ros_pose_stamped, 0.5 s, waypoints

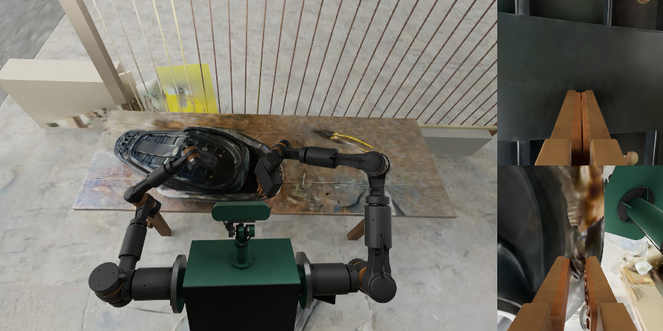R 380 -84 160, -15 26 -95, -94 -33 6, 8. L 561 168 111, 33 -11 -94, -30 -95 0, 0. Camera -139 6 1196, 53 -4 -85, -3 -100 2
right_pose: {position: {x: 0.3796, y: -0.0840, z: 0.1597}, orientation: {x: -0.803, y: 0.577, z: 0.139, w: 0.060}}
right_gripper: {position: 0.0079}
left_pose: {position: {x: 0.5611, y: 0.1676, z: 0.1110}, orientation: {x: 0.973, y: -0.148, z: 0.174, w: 0.029}}
left_gripper: {position: 0.0000}

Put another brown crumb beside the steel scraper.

right_pose: {position: {x: 0.4477, y: -0.2487, z: 0.1167}, orientation: {x: -0.828, y: 0.554, z: 0.072, w: 0.052}}
right_gripper: {position: 0.0000}
left_pose: {position: {x: 0.5610, y: 0.1676, z: 0.1110}, orientation: {x: 0.973, y: -0.148, z: 0.173, w: 0.029}}
